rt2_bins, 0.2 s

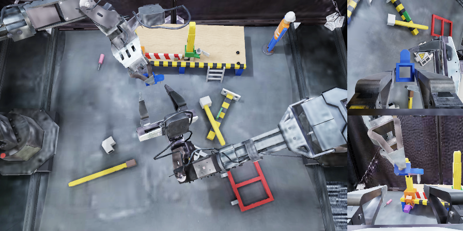R 81 60 193, 94 34 8, 34 -93 -14, 62. L 108 71 226, -27 -49 -83, -82 -33 46, 27. Camera -177 20 787, 31 -1 -95, -3 -100 0

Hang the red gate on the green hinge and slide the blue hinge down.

0 115 126 129 125 129 136 1 141 115 138 125 117 118 255
